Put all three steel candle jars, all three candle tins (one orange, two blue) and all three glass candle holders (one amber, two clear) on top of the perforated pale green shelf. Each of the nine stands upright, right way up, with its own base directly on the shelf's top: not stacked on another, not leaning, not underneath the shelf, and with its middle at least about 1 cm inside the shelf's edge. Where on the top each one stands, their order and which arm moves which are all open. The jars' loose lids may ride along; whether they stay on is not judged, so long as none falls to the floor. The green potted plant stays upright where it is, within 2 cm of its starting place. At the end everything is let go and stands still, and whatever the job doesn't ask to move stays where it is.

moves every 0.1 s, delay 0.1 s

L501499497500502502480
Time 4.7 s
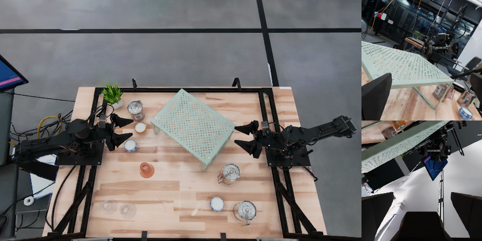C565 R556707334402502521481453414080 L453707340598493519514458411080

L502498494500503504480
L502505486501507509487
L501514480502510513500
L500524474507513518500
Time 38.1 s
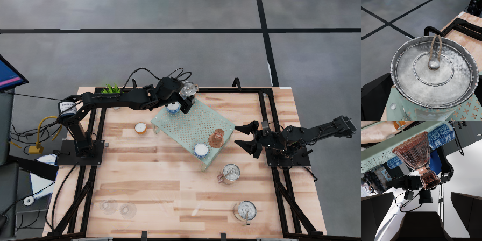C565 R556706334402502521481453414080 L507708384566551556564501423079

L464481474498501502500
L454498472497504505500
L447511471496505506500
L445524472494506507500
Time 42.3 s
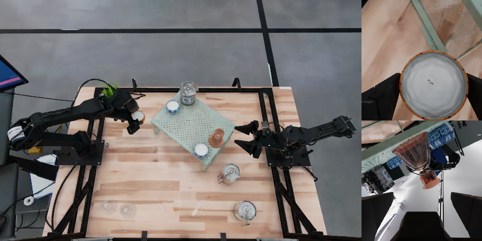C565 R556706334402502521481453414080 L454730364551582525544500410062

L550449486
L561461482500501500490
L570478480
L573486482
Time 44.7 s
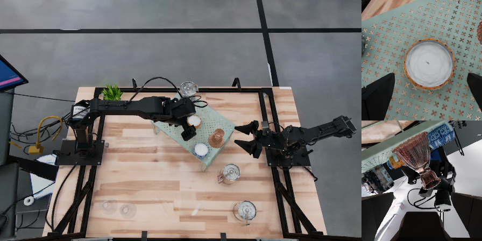C565 R556706334402502521481453414080 L510715351552582524541501409074

L464498472501520499486
L462502468501523499486
L462506468500525499491
L463507467500525498500
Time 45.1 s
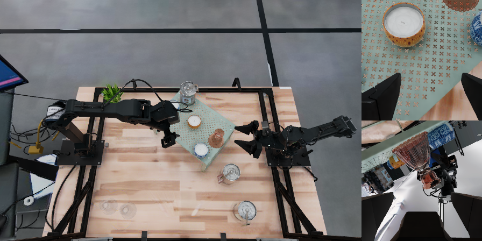C565 R556706334402502521481453414080 L496713340558581509515501401061

L464510468500525498500
L464512468500525498500
L464512469500525498500
L465512468500526498500
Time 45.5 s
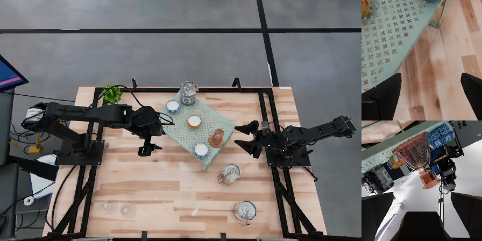C565 R556706334402502521481453414080 L481717327559580488481500402061

L464513469500525499500
L464513468499525499500
L464514468499525499500
L465514468499525498500
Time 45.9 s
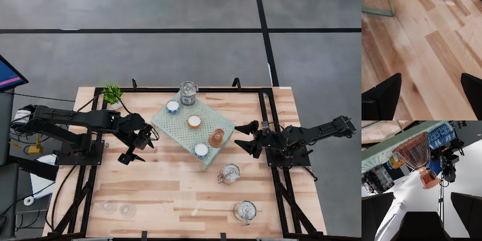C565 R556706334402502521481453414080 L467722315553578467448499415061

L465514468499526498500
L464513468499526498500
L463512468498525499500
L463511468498525499500
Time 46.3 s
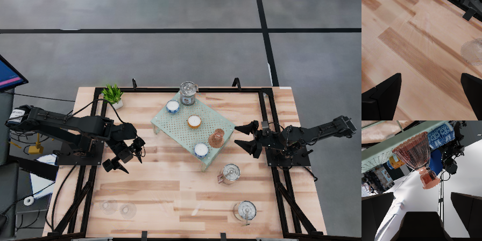C565 R556706334402502521481453414080 L453727302540576449421500438061

L463509469498526499500
L463507471498526499500
L462506472498526499500
L462506472498526499500
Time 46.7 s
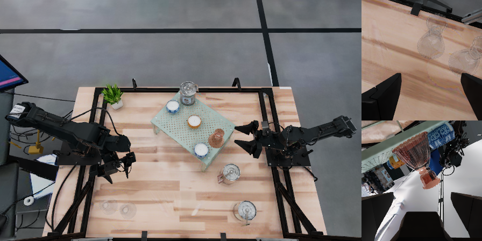C565 R556706334402502521481453414080 L438731290520574436405499469061

L466508473498523499500
L470509474499520500500
L481509481499513500500
L490507486499507500500
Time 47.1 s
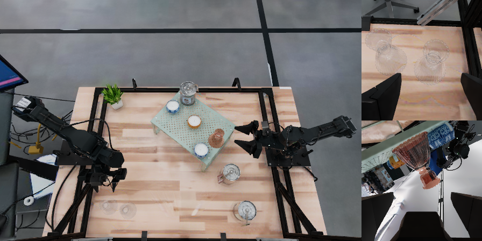C565 R556706334402502521481453414080 L425734279500573432400499500061

L497505493
L499501497
hold
hold
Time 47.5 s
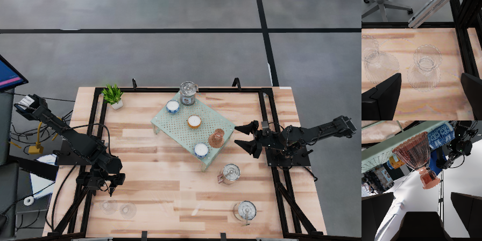C565 R556706334402502521481453414080 L423736277497573431400499503061

hold
L501503495
L501508491
L500516484
L500521479500500499500
L499520480
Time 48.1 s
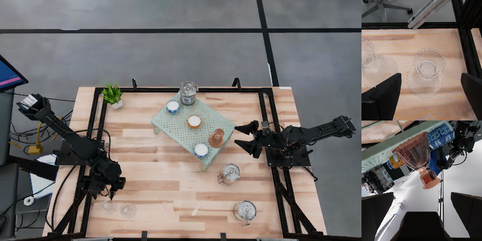C565 R556706334402502521481453414080 L424740272497573431400500504061

L500516485
L500510490
L499507493
L499503497500500500460
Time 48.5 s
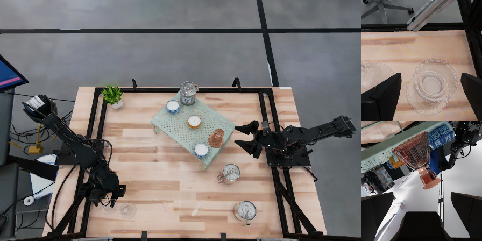C565 R556706334402502521481453414080 L424746266498573431400501504061

L500501499500500500460
L500500500500500500460
L500501500500500500462
L500501501500500500462
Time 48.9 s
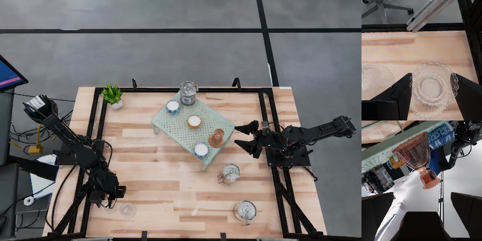C565 R556706334402502521481453414080 L423747266498573431400501504039

L500500500500500500462
L500493501
L499485501
L506471512500497500490
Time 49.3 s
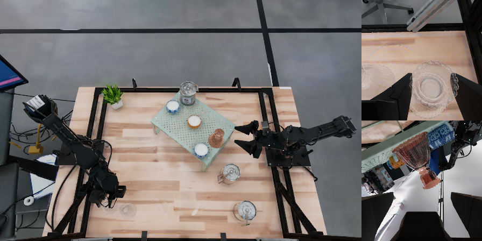C565 R556706334402502521481453414080 L423745266498573432400500504039

L512461522500494500490
L526458534500490500490
L535461539500489500490
L545465541499487500490
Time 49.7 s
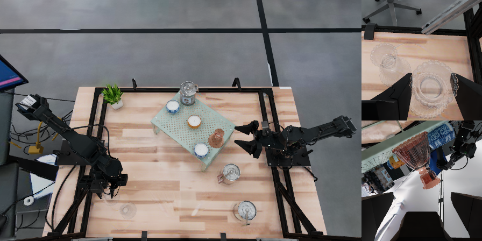C565 R556706334402502521481453414080 L431731276504573432400500493039

L549468539499487499490
L552471539500487499490
L552473538500486500490
L552476539500485500490
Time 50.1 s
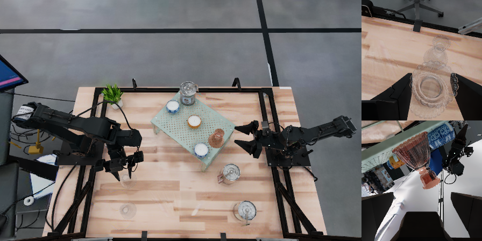C565 R556706334402502521481453414080 L451718292517573434403500475039

L552478539500485500490
L551479540500485500490
L551479540500485499490
L551481541499484499490
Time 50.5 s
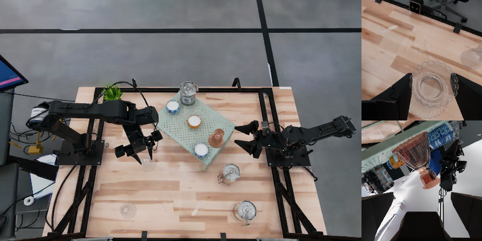C565 R556706334402502521481453414080 L471710308531573439410500455039

L551483541499483500490
L550486542500483500490
L550488543500483500490
L544494538500485500490
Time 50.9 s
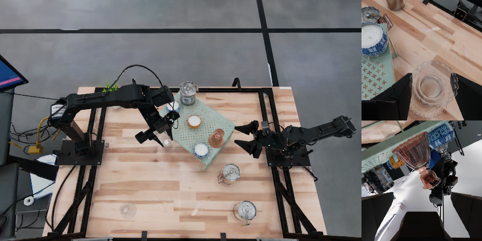C565 R556706334402502521481453414080 L492704325544573447423500436039

L538499533500487499490
L523509519500492500490
L513515510500496500490
L504514503
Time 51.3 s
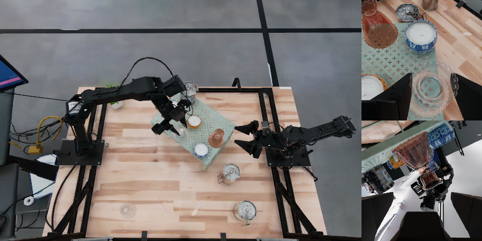C565 R556706334402502521481453414080 L504706336551573454434500425039

L502509501
L500503500
L500502500
L500502500
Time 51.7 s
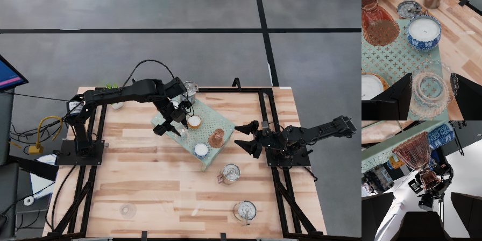C565 R556706334402502521481453414080 L505708336552572455434500425039

L500502500
L500502500
L500502500
L500501500500500500516
L500501500500500500516
L496497503500500500515
L492490507
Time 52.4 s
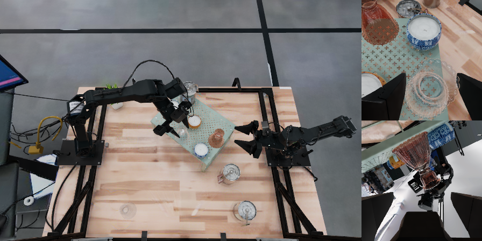C565 R556706334402502521481453414080 L505709336552573454434500425052

L483479512
L476472514
L466479500500500500506
L458490484500500500506
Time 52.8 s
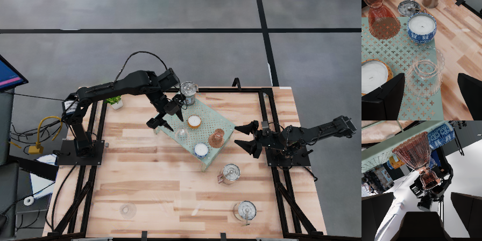C565 R556706334402502521481453414080 L497702340552573455434500425055

L452506465
L449515455500499500500
L450523448
L453525447500498500500
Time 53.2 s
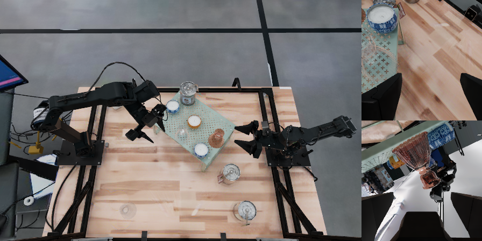C565 R556706334402502521481453414080 L478704326552573455434500425059

L456528445
L458529444
L460530444499498499500
L462532444
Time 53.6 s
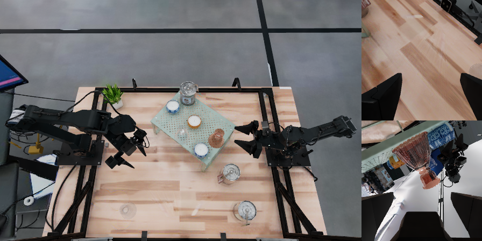C565 R556706334402502521481453414080 L460715303552573456435500424059

L464534444
L464536445499500500500
L465531450
L467525455
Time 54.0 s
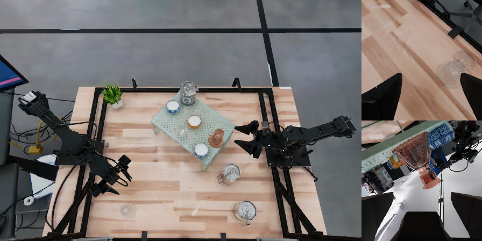C565 R556706334402502521481453414080 L445729281553573456435501424059

L481518469
L495515481
L500508492
L500502497
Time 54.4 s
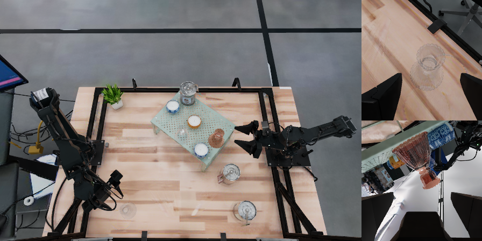C565 R556706334402502521481453414080 L438736270553573456436501424059

L500500500
hold
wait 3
L504503497
L507507493499501500500
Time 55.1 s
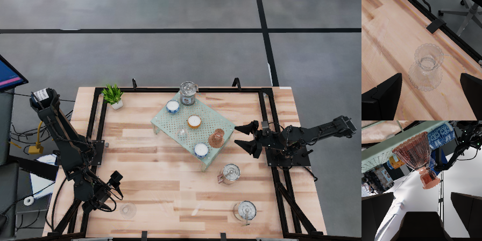C565 R556706334402502521481453414080 L438737270553573456436501423060

L512515489
L516521486
L515520488
L512516490
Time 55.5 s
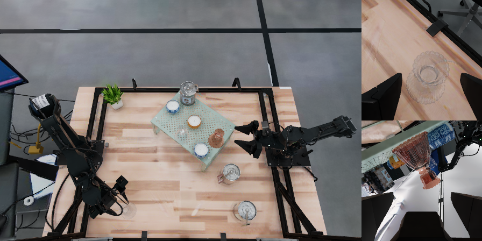C565 R556706334402502521481453414080 L443743265553572455435500424060

L507510493
L505506495
L503503498500500499460
L501501499500500499460
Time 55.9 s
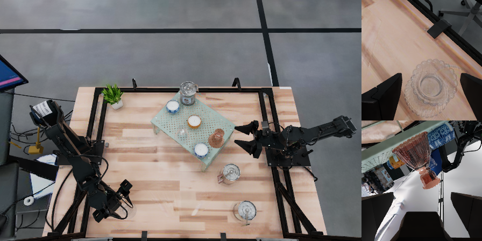C565 R556706334402502521481453414080 L446747263553572455435500424054

L499500500500501500460
L500500501500500500462
L500501500500500500462
L500500501500500500462
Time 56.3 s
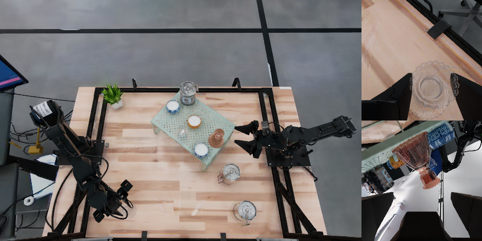C565 R556706334402502521481453414080 L446747263553572455435501424038

L500494501
L500487501
L504479511500497500490
L508475521500495500490
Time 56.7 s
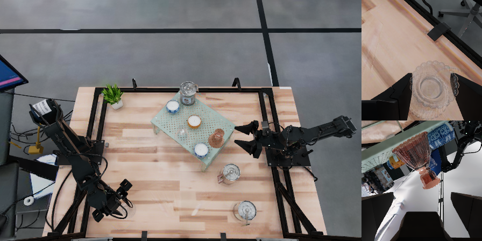C565 R556706334402502521481453414080 L446744264553572455435500424038

L514473538501491500490
L517471547500489500490
L520470553500487500490
L520471554500486500490
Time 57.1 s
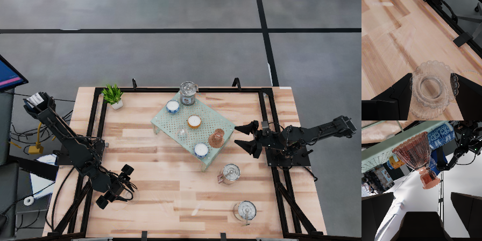C565 R556706334402502521481453414080 L452733279558572463446501416038

L521468553500486500490
L521465552500487500490
L523463551500489499490
L525463549500490499490
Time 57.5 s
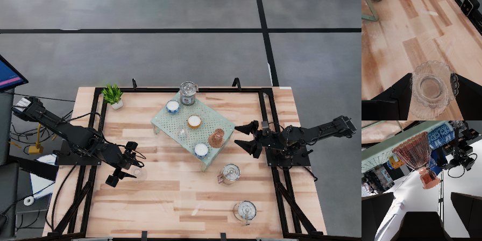C565 R556706334402502521481453414080 L461720300564573475463501407038

L527468553500490500490
L527475555500490500490
L526481558500489500490
L526483558500489500490
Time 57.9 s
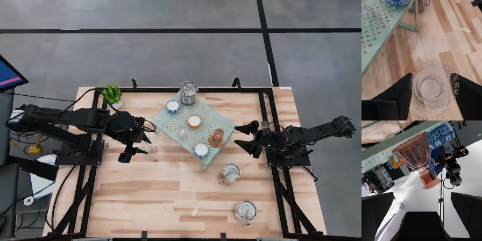C565 R556706334402502521481453414080 L471708322567572485477501403038

L526486558500489500490
L526489558500489499490
L521496549500491499490
L518503540500493500490
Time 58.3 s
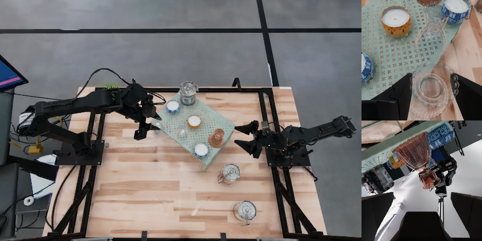C565 R556706334402502521481453414080 L482704345569572495493500400038

L511510522500496500490
L505515511
L501512502
L500508501
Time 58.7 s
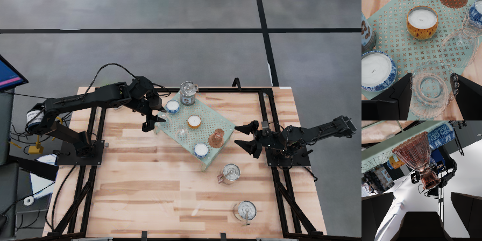C565 R556706334402502521481453414080 L485708353569572499498500400038

L500503500
hold
hold
hold
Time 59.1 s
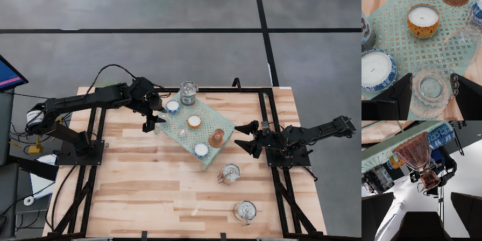C565 R556706334402502521481453414080 L485709353569572499498500400038

R501498496500499499500 L500501500500499500516
R503495491500497497500 L500501499500500500516
R506501479502493493500 L494495500501500500515
R509510469504490489500 L489489500
R512520460510487485500 L477478500
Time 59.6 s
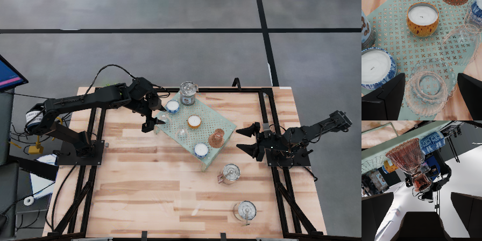C565 R557707327401508514484456412080 L484708353569572499498501400053

R513524455515486483500 L467472499500499500500
R512527453519487483500 L456484491500494500526
R511527452521488483500 L451502485500489500526
R511527451519490483500 L458522482499486499516
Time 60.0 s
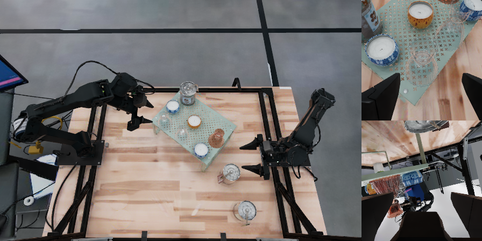C565 R562716309405530499494479402080 L470700351570572502502501400070

R511527451517491483500 L466531482500485499500
R516522451510491484500 L477526486500489500500
R521520452506491484500 L483515491500493499500
R527517453502490484500 L492505496
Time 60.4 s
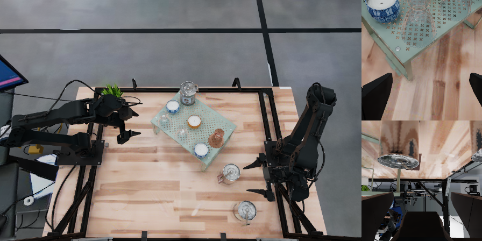C565 R568727290415552496505501400080 L457710344568572514520501402079

R531516455502490484500 L497502499
R529514461502491486500
R524514466501492488500
R512513477501495492500
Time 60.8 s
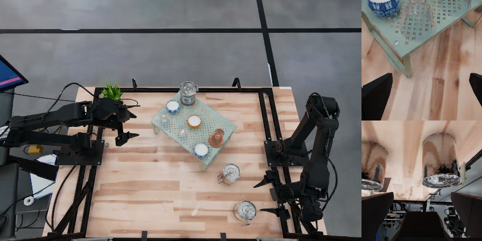C565 R579733273428569488518501402080 L456711343568571515521501402079

R504511485501497496500
R499506495
R500502498
hold
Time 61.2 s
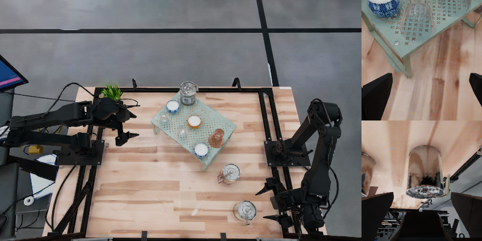C565 R581737268433573486522501402080 L456711343569571515521501402079

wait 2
R494506498
R488511495
R479519492
R474525490499499500500
